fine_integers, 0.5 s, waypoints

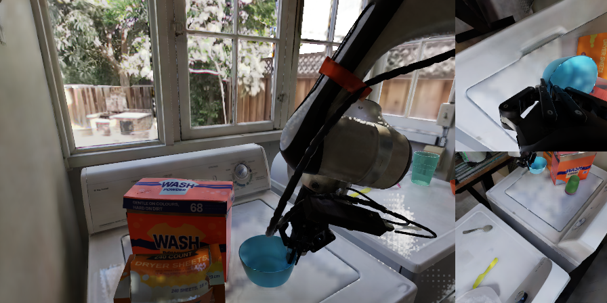R 379 142 93, 9 25 -96, 35 90 26, 4. Camera 34 437 465, 88 -36 -30, -38 -93 1
37882,14250,9262,5702,30218,4097,433

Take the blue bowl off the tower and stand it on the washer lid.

37484,15427,5303,5578,30165,3971,20
